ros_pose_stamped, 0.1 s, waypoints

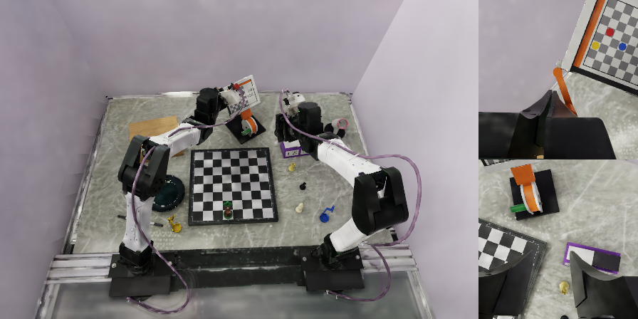R 429 -179 165, 79 29 -54, 33 -94 -2, 52. L 577 84 196, 96 -19 -21, -29 -59 -76, 0. Camera -173 22 953, 52 -4 -86, -4 -100 2
right_pose: {position: {x: 0.4288, y: -0.1789, z: 0.1646}, orientation: {x: -0.865, y: -0.144, z: -0.472, w: 0.090}}
right_gripper: {position: 0.0518}
left_pose: {position: {x: 0.5767, y: 0.0843, z: 0.1962}, orientation: {x: -0.667, y: 0.402, z: -0.590, w: 0.212}}
left_gripper: {position: 0.0000}

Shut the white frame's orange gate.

right_pose: {position: {x: 0.4291, y: -0.1783, z: 0.1647}, orientation: {x: -0.865, y: -0.151, z: -0.470, w: 0.093}}
right_gripper: {position: 0.0519}
left_pose: {position: {x: 0.5650, y: 0.0854, z: 0.2029}, orientation: {x: -0.699, y: 0.263, z: -0.625, w: 0.227}}
left_gripper: {position: 0.0001}
